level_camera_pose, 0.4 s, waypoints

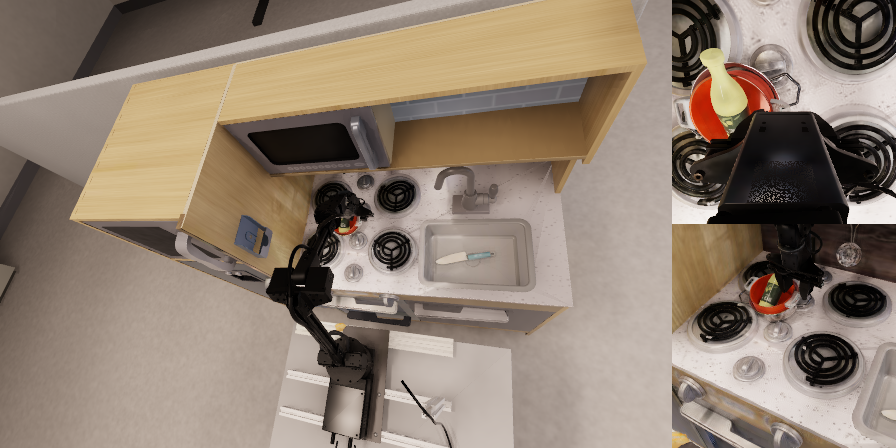R -217 794 399, 0 98 22, 98 5 -21, 32. Camera 940, -30 86 42, 94 33 0
R446699350500598522598505479032

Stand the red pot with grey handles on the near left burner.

R445703350501598520598504478033
